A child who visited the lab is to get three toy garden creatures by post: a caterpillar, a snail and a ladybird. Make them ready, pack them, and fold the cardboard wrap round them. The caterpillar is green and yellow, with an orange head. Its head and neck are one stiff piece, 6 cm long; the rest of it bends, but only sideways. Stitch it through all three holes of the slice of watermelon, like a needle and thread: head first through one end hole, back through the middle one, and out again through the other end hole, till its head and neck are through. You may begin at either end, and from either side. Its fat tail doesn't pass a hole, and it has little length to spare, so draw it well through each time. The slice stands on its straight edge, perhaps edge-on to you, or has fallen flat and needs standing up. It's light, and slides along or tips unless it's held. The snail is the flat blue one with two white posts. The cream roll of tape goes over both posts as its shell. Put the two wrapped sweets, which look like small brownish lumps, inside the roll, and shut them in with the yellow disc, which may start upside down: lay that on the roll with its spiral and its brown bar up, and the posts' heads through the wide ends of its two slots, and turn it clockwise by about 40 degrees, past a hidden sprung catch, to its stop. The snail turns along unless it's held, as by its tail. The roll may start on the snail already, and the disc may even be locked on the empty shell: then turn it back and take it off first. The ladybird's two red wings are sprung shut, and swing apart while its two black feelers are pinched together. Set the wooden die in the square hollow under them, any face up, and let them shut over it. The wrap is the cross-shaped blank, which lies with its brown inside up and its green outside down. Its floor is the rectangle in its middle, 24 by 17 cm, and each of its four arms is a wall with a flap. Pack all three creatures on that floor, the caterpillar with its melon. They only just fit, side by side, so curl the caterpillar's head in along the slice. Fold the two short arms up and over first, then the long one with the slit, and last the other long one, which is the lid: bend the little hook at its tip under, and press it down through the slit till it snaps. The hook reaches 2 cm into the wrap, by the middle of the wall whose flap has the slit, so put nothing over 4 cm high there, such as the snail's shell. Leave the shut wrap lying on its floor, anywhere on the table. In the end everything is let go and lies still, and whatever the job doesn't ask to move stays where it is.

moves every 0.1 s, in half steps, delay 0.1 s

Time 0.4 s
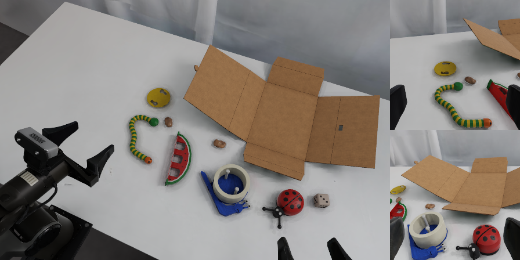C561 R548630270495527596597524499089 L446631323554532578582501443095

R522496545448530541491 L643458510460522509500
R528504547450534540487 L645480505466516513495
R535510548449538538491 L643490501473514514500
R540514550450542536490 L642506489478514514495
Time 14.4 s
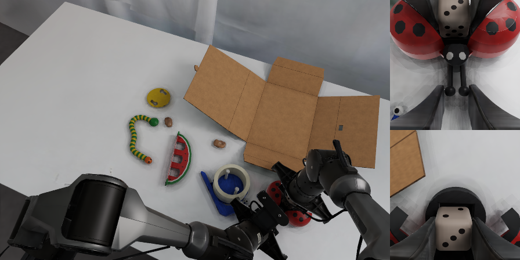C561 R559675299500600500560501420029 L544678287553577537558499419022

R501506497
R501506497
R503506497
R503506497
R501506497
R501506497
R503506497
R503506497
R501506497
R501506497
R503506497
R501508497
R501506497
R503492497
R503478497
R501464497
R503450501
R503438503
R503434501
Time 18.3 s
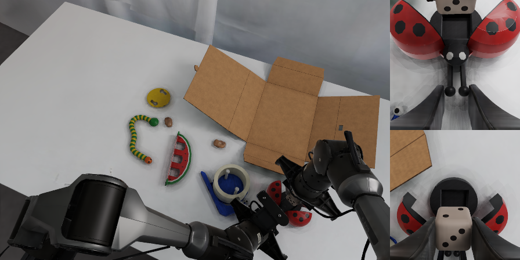C561 R559666298500600500560500420029 L544678287553576537558499419022

R504548498
R504534500
R504518500
R504514500
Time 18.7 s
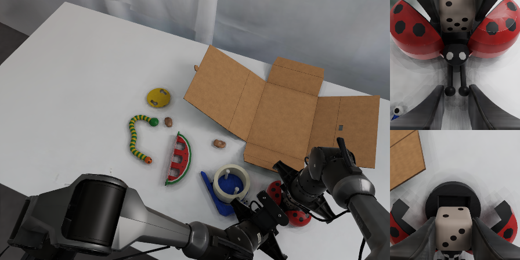C561 R558672298500600500560500420029 L544678287553576537558499419022

R504518500
R504524498
R504526498
R504520498
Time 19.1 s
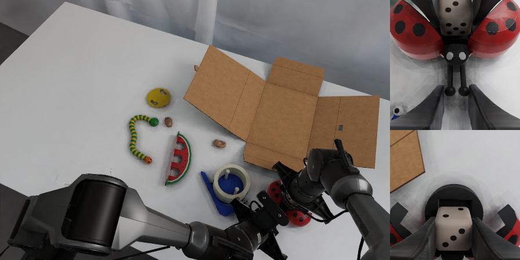C561 R558674298499600500560500420029 L544678287553576537558499419022

R504512498
R505508498
R505508496
R505506496
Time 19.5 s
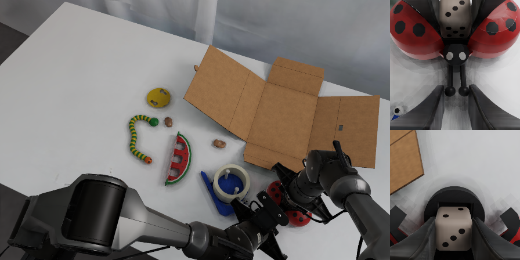C561 R559675299500600500560501420030 L544678287553576537558499419022

R505506496
R503508497
R505508496
R505506496
R505506496
R505508496
R505508496
R503506497
R505506496
R505506496
R505506496
R505506496
R506510495
R506514495
R506512495
R505510496
R504508494
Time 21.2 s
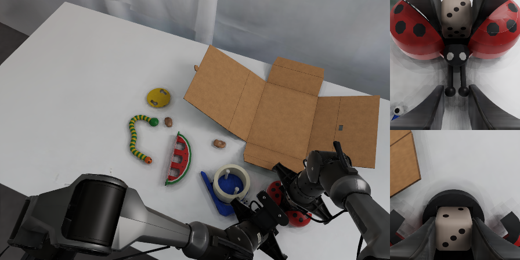C561 R559676299500600500560501420030 L544678287553576537558499419022

R504508494
R504508494
R504506494
R504506494
R502506495
R503506497
R503506497
R502506495
R503504497
R503504497
R503504497
R503504497
R503504497
R503504497
R503504497
R503502497
R501502497
R501502497
hold
R501502497
R501502497
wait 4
R501502497500500500514
R501502497500500500512
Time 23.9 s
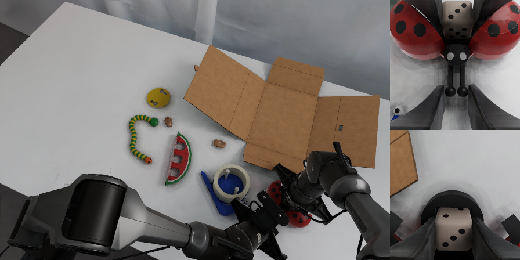C561 R560676298500600500560500420034 L544678287553576537558499419022

R499500498500500500506
R497496503
R497496503
R497496503
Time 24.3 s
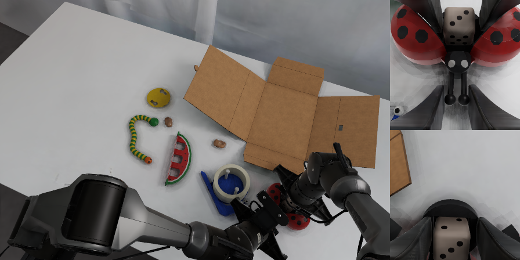C561 R560677298500600499560500420040 L544678287553576537558499419022

R497496503
R496496502
R496496502
R496496502
R496472502
R496450502
R496430502
R497414508
R497432512507500501500
R497456512507500501500
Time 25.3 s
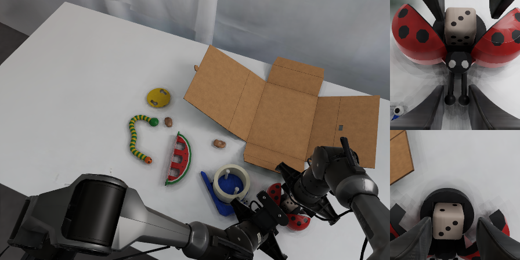C561 R560670297500600497560498420040 L544678287553576537558499419022

R497472512507500501500
R497476512507500501500
R498476514507500501500
R498476514509502500500
R496476515509502500500
R496478515509502500500
R498478514509502500500 L501500502500500500515
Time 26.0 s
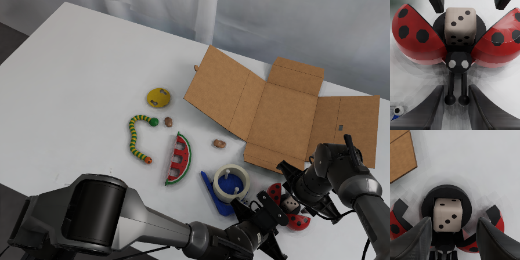C561 R560668296500600497560497420040 L544678287553576537558499419022

R498478514507502501500 L502500505500500500515
R498478514509502500500 L504500505500500500515
R498478514509502500500 L504500505500500500509
R498478514509502500500 L507500506500500500520
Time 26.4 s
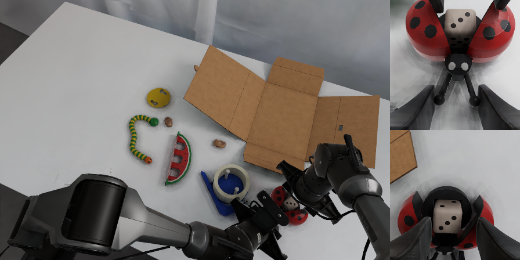C561 R560668296500600497560497420040 L544678287553576537558500419044

R498478514507502501500 L508500507500498500516
R498478514507502501500 L510500507500498500527
R498478514507502501500 L509504505500498500521
R498478514509502500500 L508506507500498500511
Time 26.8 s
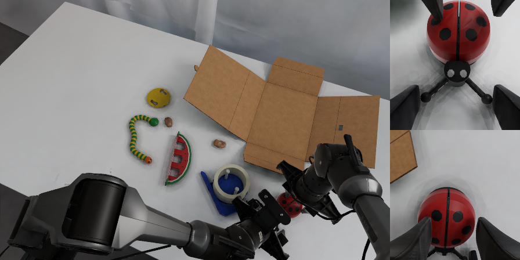C561 R560668296500600497560497420040 L545677288553576537558499418074

R498478514509502500500 L504510509
R497482512507502501500 L503510507
R497484512507502501500 L502508505
R497486512 L502508505
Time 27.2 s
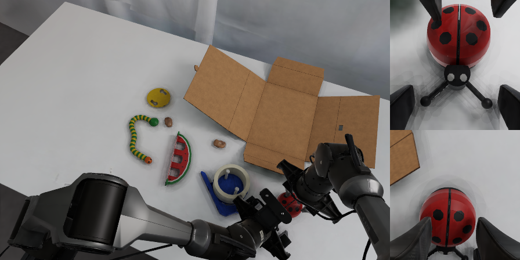C561 R560667297500600498560498420040 L546677288554576537558499419081

R497486512 L502508505
R497484512 L502508504
R497486512 L502508504
R497486512 L502508504
R497486512 L502508504
R497486512 L502508504
R497486512 L502508504
R498486510 L499506503
R498490505
R497496503
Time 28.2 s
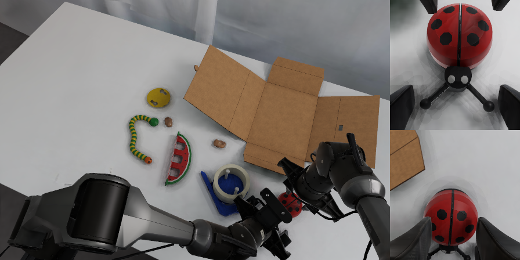C561 R560666298500600500560500420040 L546678289553576538558499419081

hold
hold
L498484496
L494468492500502500500
L491440489
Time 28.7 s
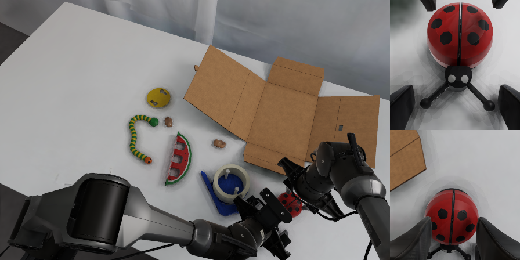C561 R560665298500600500560500420040 L546677289552577537559500419081

L488414488
L480404509499498498500
L472402526499496498500
L457406561498492496500
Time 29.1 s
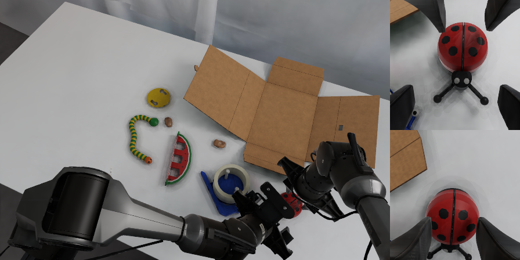C561 R560665298500600500560500420040 L544666289553576537559499419081

L443414593498486496500
L425426611499484498500
L416434615500482500500
L406440608500484500500
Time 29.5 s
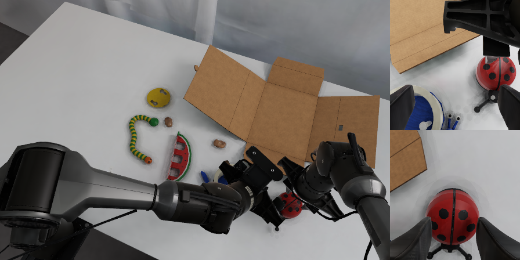C561 R560665298500600500560500420040 L535651304551575541565497424081

L402444603500484500500
L394448596500484500500
L391450589500484500500
R479490512511494504500 L383456581500484500500
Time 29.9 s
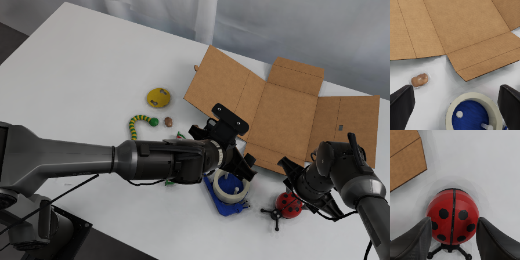C561 R560665298500600500560500420040 L519642322546575546573497432081

R456482524522488510500 L376460576502484499500
R420472541539480518509 L368466566502484499500
R394468548549474522509 L364470559502484499500
R376468551557472525511 L361474547501484497500
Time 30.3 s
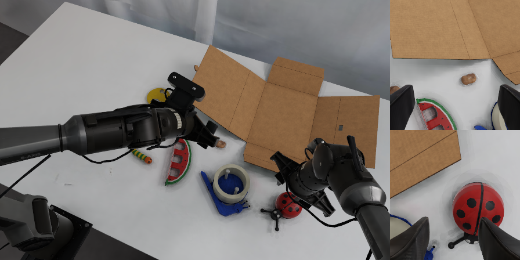C561 R549661304491598518565520426049 L495634338540575552581497442081

R371470554560472526507 L359480537503484497500
R376468551564478521511 L358488525504482498500
R385464547566484516508 L358494516504482498500
R416466533567498503514 L358504502505482498500
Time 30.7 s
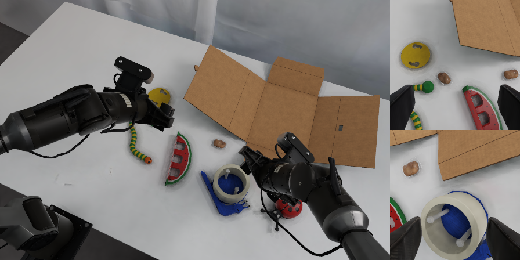C561 R527655312474583549568552448062 L470631344534574558588497452081

R446470522567508494511 L357512490505482498500
R481478511556514488512 L362528477504480500500
R517494494536518477508 L414520480504488500500
R550506475527528464500 L417528476504486500500
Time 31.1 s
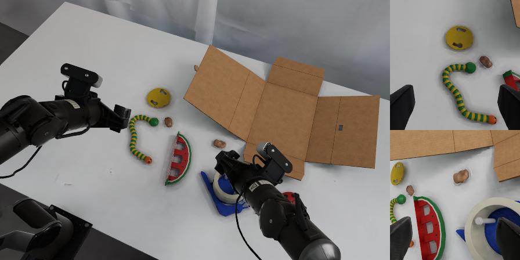C561 R520651315477566572568563463078 L448634342527574562593498462081

R587524450516536449500 L422534474503486501500
R613536429509542437500 L422546469499486503500
R621538419498538433500 L446542474497490503500
R623534412491536432500 L463536482498492501500
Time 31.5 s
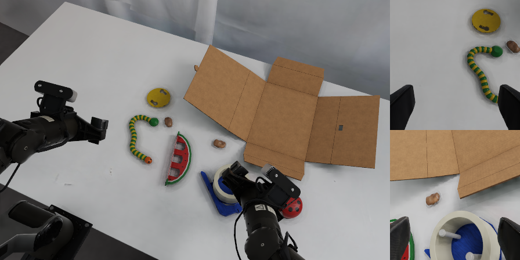C561 R532654307508560579574550455080 L435640337520575563596500471081

R603530421485528439500 L479524488
R586528433482522446500 L486516493500498500500
R563524450484514459500 L495506498
R548524461485508467500
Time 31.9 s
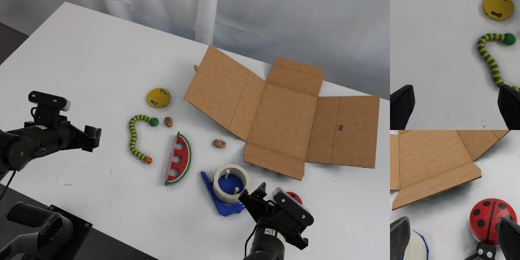C561 R548658295540558571577522440080 L430645335517577561596500474081

R533518472487504475500
R525514478489502481500
R519512485493502485500
R517510488494500487500
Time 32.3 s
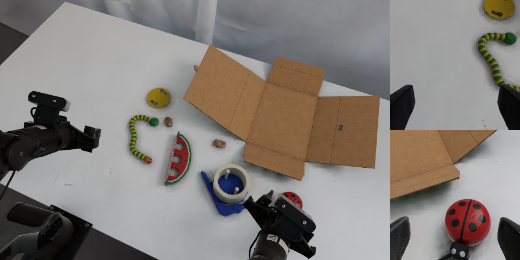C561 R551659292545557569577514437080 L430645334517577561596500473081

R513510490495500489500
R511508491496500491500
R512508492496500491500
R512508492494500492500
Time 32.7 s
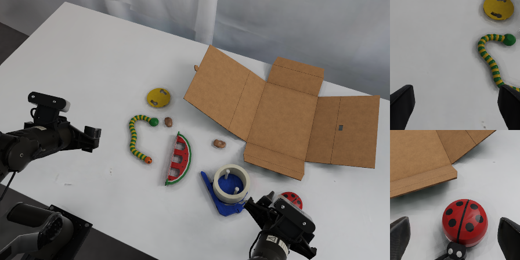C561 R551659292546557568577513437080 L430645335517576562596500473081

R512508492494500492500
R512508492496500491500
R510508493497498493500
R510508493497500493500
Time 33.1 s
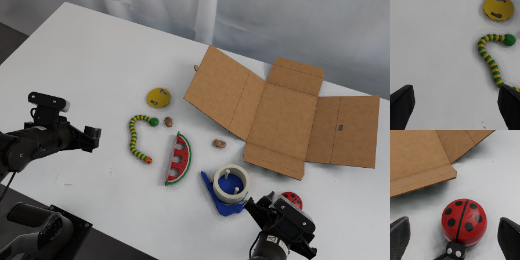C561 R551660292546557568577513437080 L430645335517576562596500473081

R510508493497500493500
R508508494496498491500
R510508493496498491500
R510506493497498493500
R510506493497500493500
R510506493497500493500
R508506494497498493500
R508506494497498493500
R521524502487500491500
R530544508477502488500
R532556516472502491500
R523556522471498493500
R517552523480496494500
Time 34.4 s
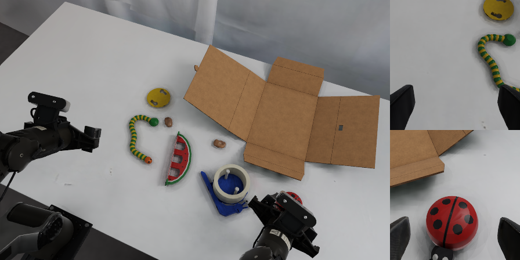C561 R555666293550562560574505433080 L430645335517576562596500473081

R516550521487494495500
R517546519493496494500
R515544519497496497500
R511530515
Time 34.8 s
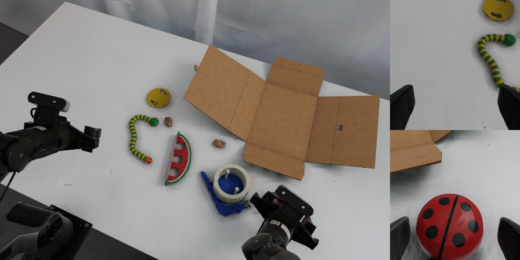C561 R558673296550566556575499434080 L430645335517576562596500473081

R506518508
R503510503
R503508501
R502508499
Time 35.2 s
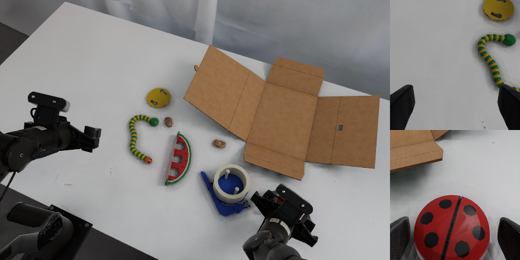C561 R559675298550566557575500434080 L430645335517576562596500473081

R504508498
R504508498
R504508498
R504508498
R504508498
R502506499
R502504499
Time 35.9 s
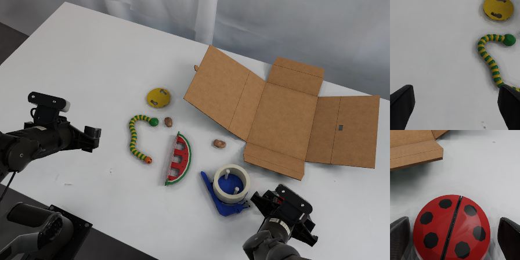C561 R559676298550566557576499435080 L430645335517576562596500473081

hold
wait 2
R501502497499500498494
R501502497499500498494
R500500500499500498488
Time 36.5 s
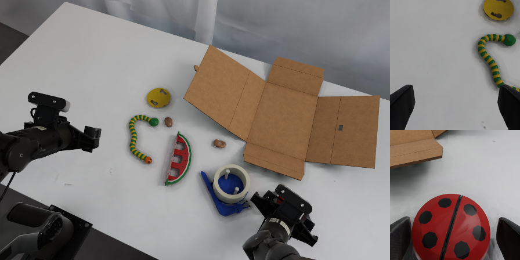C561 R559676298550566556576498435075 L430645335517576562596500473081

R500498500499500498488
R500498500500500500488
R500498500500500500488
R501500497500500500488
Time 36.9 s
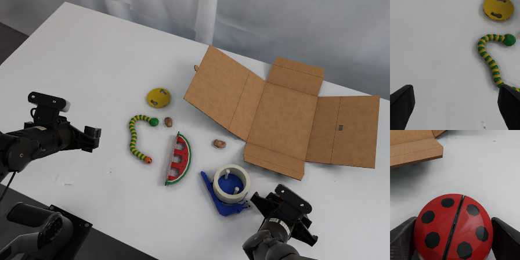C561 R559676298550566556576498435064 L430645335517576562596500473081

R501500497500500500494
R501500497500500500494
R501500497499500498494
R501500497499500498504
